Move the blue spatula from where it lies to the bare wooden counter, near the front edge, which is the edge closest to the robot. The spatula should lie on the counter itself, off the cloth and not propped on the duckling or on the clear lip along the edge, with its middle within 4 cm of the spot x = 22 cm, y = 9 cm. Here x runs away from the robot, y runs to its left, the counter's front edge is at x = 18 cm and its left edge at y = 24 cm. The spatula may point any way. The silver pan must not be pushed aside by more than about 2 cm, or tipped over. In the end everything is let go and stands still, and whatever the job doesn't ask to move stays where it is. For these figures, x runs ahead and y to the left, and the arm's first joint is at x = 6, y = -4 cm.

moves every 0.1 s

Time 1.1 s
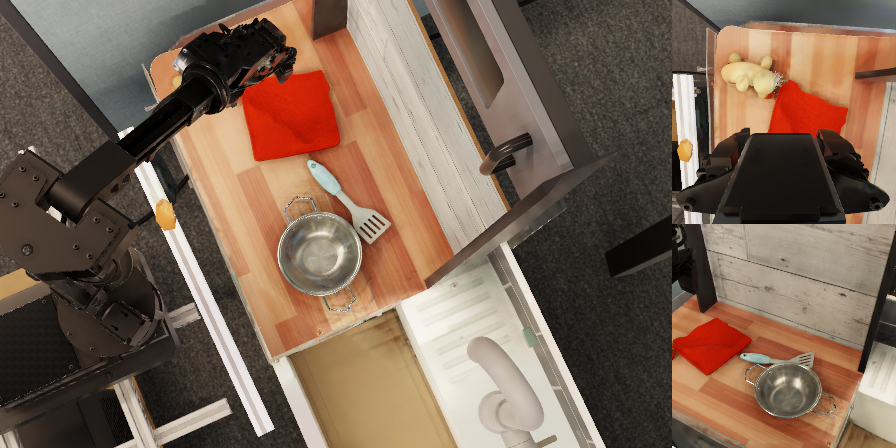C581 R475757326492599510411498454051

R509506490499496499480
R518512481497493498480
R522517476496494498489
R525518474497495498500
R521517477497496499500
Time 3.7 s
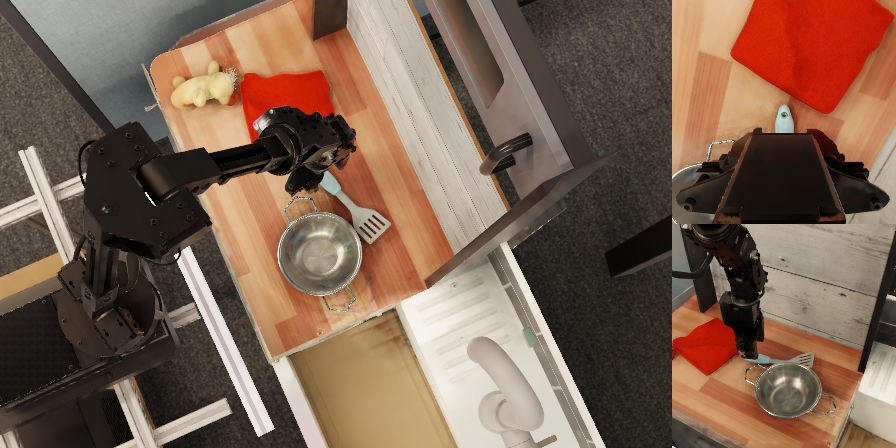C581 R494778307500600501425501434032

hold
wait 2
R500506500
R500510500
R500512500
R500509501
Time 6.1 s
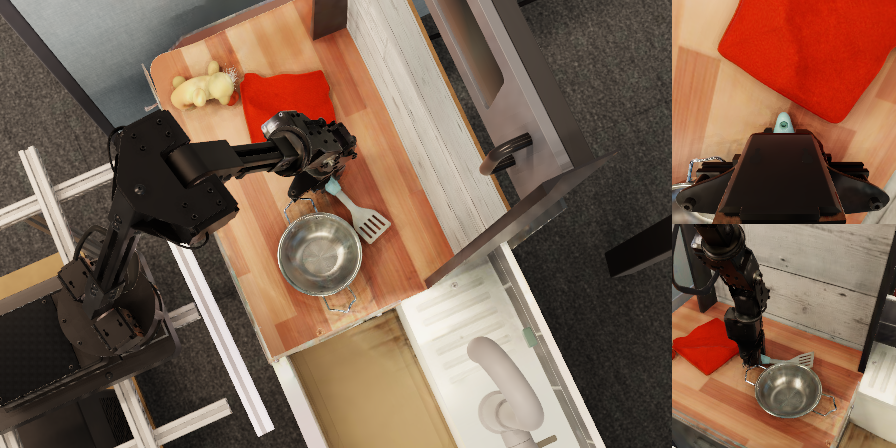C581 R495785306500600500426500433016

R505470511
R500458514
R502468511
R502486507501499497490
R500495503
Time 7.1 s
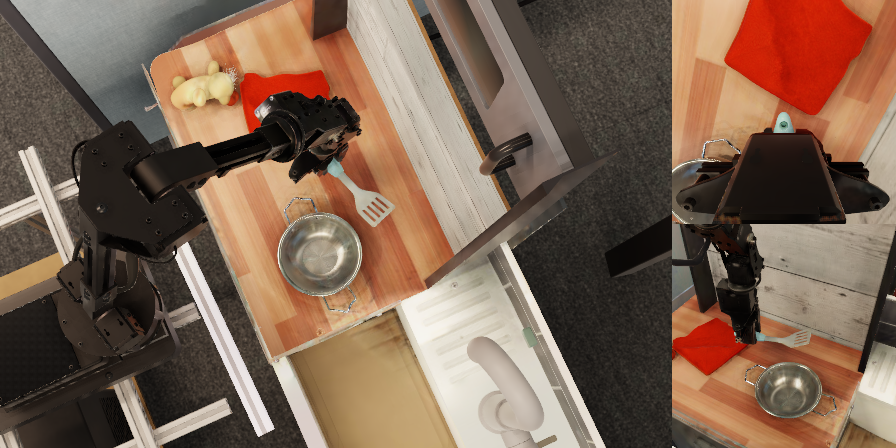C581 R495774310499600500425500433016

hold
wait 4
R486499503500504500490
R473498506500509500490
R463499508500507501490
R461501508500506501490
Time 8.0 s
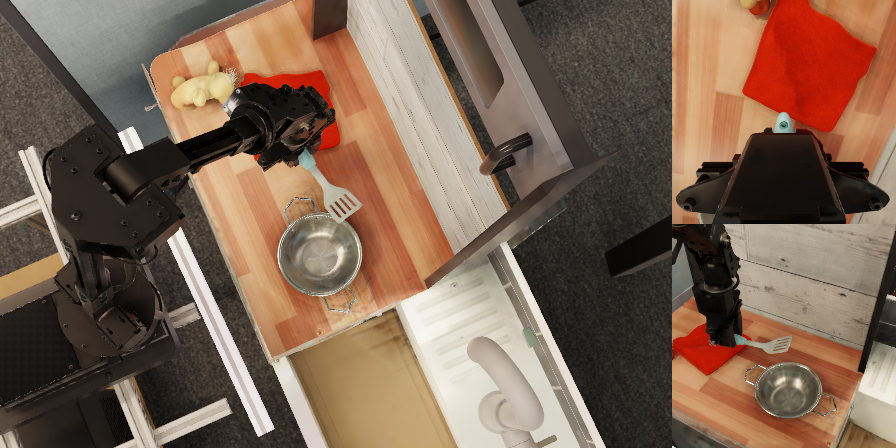C581 R488773312499600500419499442016

R465501506500505500490
R465504507501505500490
R463507506500506500490
R465507505500505501490
R473512504500503501490
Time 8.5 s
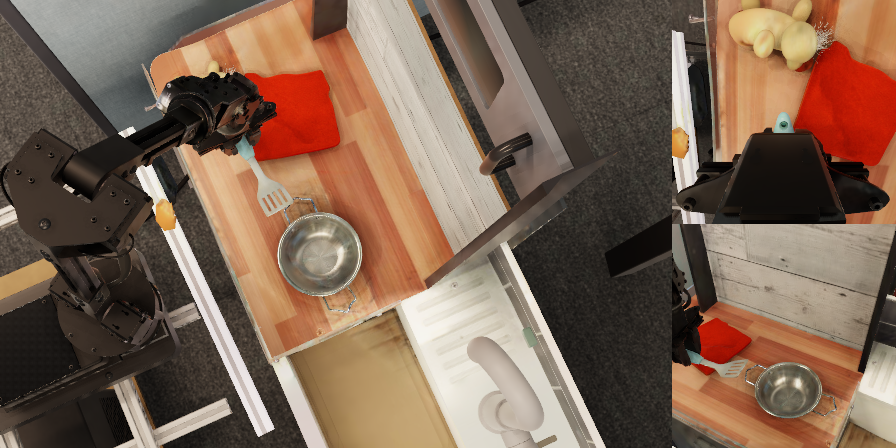C581 R470775315500600501412501453016

R480517502500504501490
R484518500499503501490
R486516498498503501490
R488514497498502501490
R490512497498502501490
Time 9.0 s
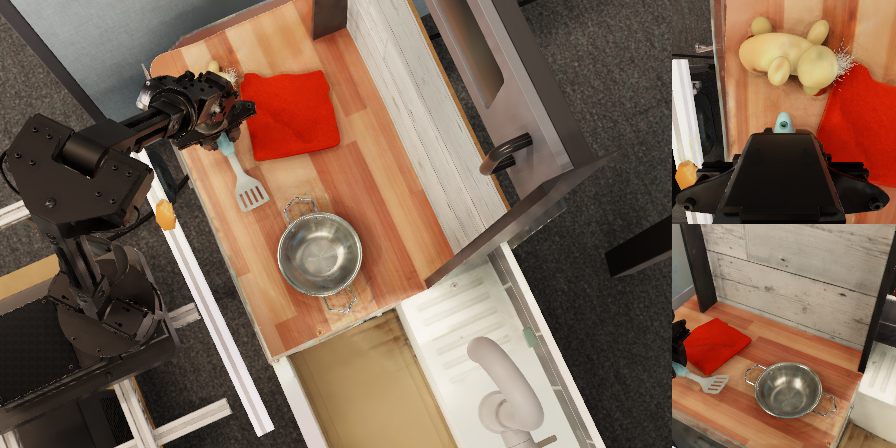C581 R465779317502600502410502457016

R492509496498502501490
R495509496
R496511496
R496512496
R496511495
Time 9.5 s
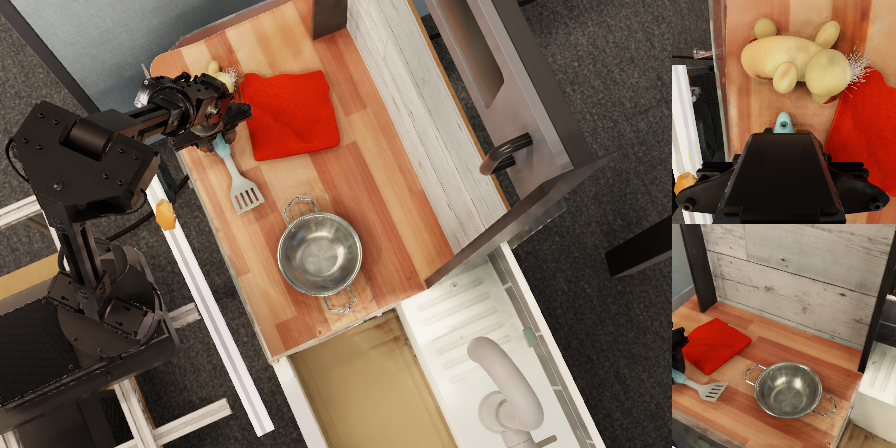C581 R463783318502600502409502458016

R497508496
R497505496
R497504496
R497504496
R498503496
R498503496
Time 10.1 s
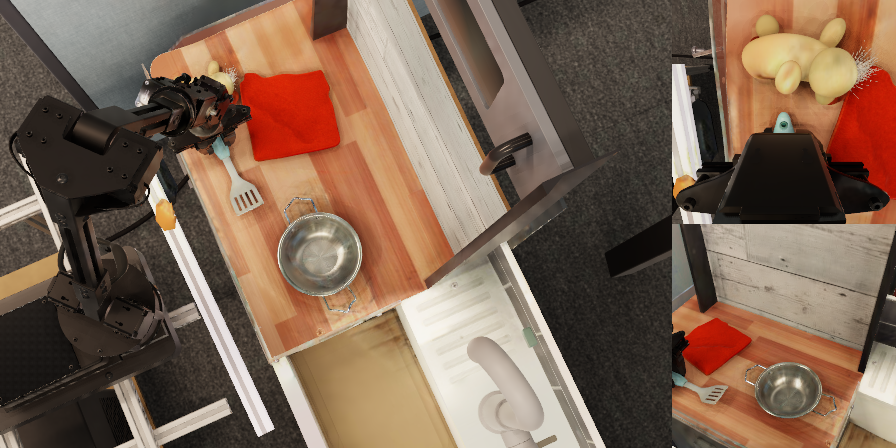C581 R463784317501600501409502458016

R498503497
R499502498
hold
hold
R500500500500500500515
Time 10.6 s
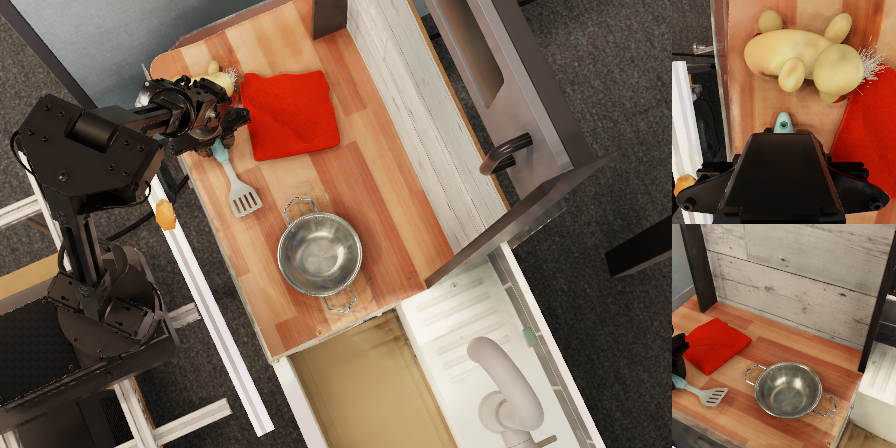C581 R463785316501600501409501458017

R500500500500500500515
R500500500500500500512
hold
hold
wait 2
R500489500
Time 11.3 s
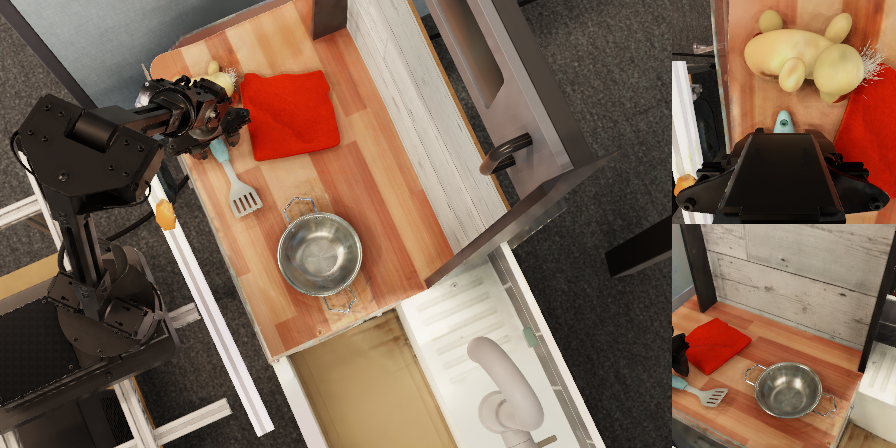C581 R463785316501600501409501458030

R500478500
R500460501501500500521
R501446502501500500521
R503463504503501499512
R504485506504501498500
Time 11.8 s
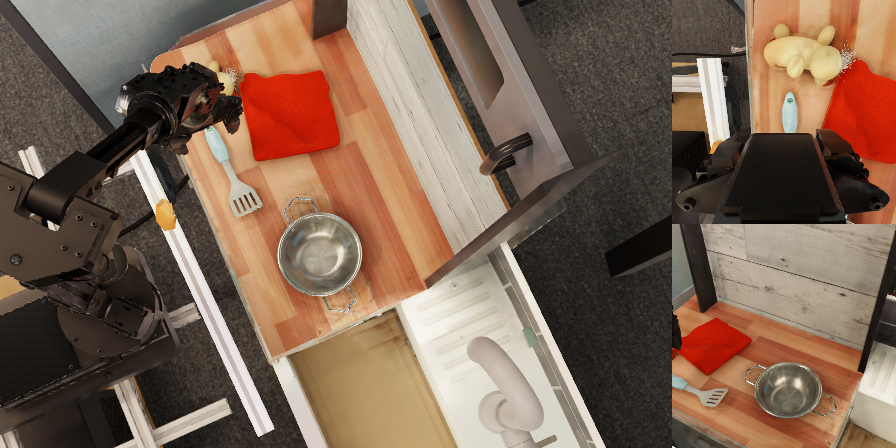C581 R461769315499600500409499459050

R502496503
R502498501
R502497502
R502498502
R502498502
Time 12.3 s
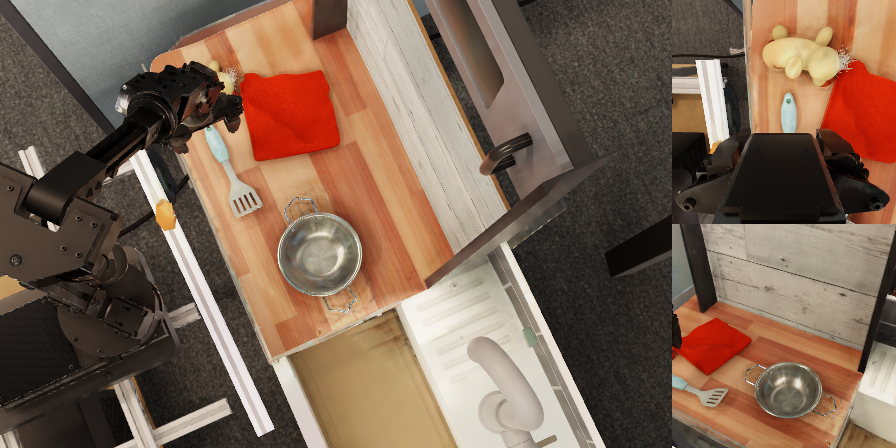C581 R461769316499600500409499459050

R501498500
hold
hold
hold
hold
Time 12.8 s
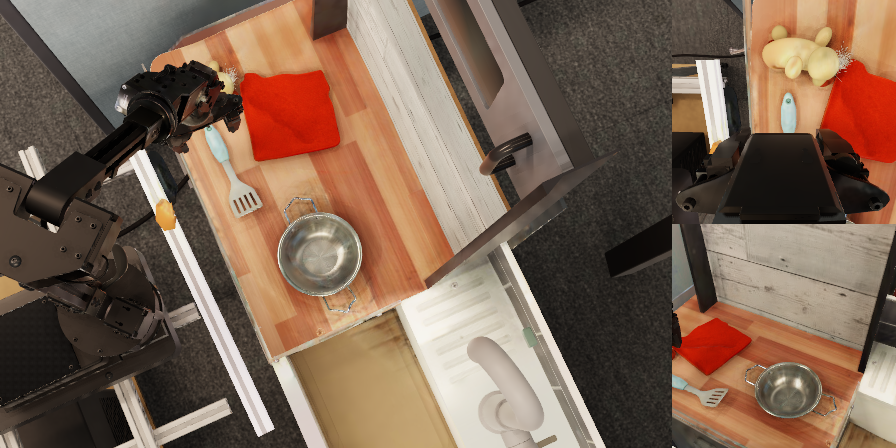C581 R462769316499600500409499459050

hold
hold
hold
hold
hold
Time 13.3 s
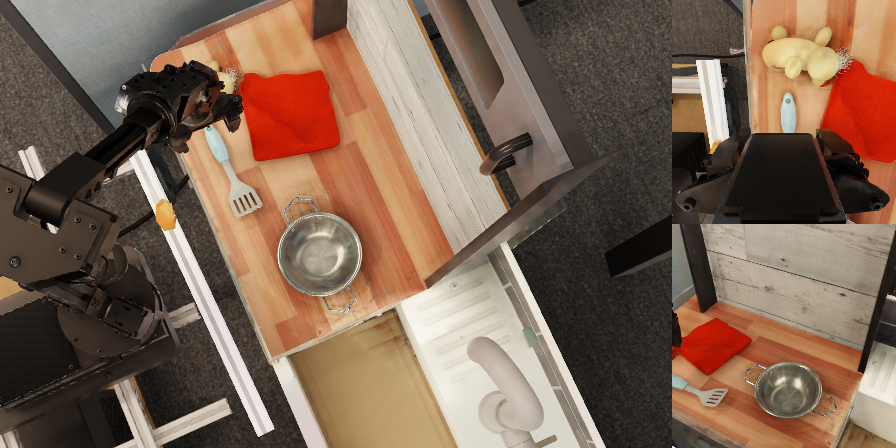C581 R462769316499600500409500459050

hold
hold
hold
hold
hold
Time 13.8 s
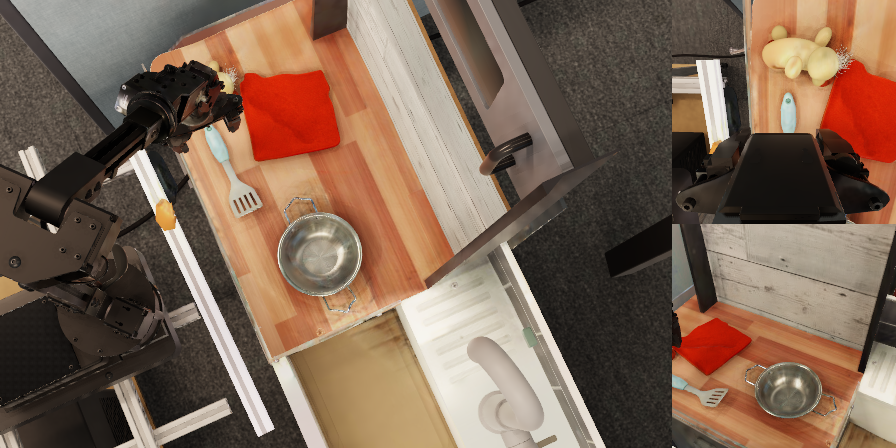C581 R462769316499600500409500459050

done
